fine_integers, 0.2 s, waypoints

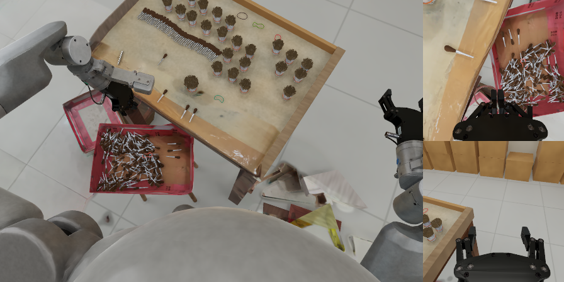R 568 -231 199, 95 15 -27, 16 -99 1, 69. L 347 398 34, 10 -30 -95, -97 -23 -3, 2. Camera 114 41 791, 29 13 -95, 42 -91 0
56758,-23105,19880,-24232,-2007,-18415,6940,34748,39846,3395,23008,-18254,3981,239

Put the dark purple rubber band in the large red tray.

56758,-23106,19880,-24232,-2007,-18415,6940,32207,38910,808,23193,-17571,4343,0
